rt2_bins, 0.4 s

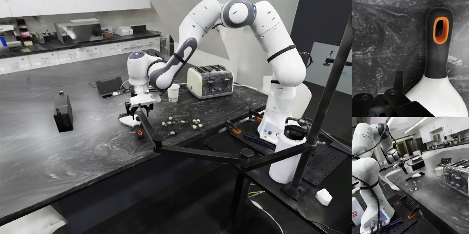R 495 -460 113, -4 -15 -99, 97 -24 -1, 71. Camera 941 449 710, -51 -69 -52, -80 60 0

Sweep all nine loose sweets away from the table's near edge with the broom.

0 129 127 116 128 128 128 51
